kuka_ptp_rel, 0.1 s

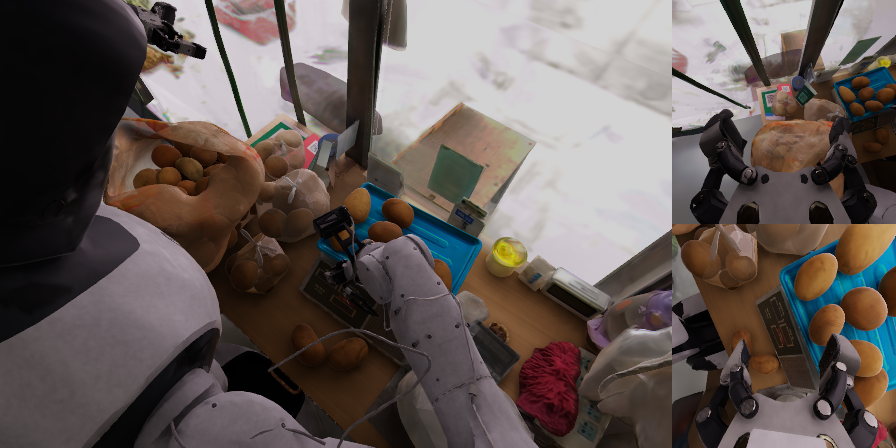R joints -7 -28 0 -118 -16 -12 52, 370 -117 199, 18 50 -85, 94 -34 0, 99. L joints 65 -22 -106 -121 11 12 -74, 460 350 489, 79 -21 -57, -26 -97 1, 120. Camera 60 -326 958, 42 33 -85, 61 -79 0

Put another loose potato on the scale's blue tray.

R: PTP_REL {A1 -0.46, A2 1.10, A3 -0.65, A4 -2.49, A5 -1.26, A6 1.46, A7 0.46}
R: GRIP(99.3)
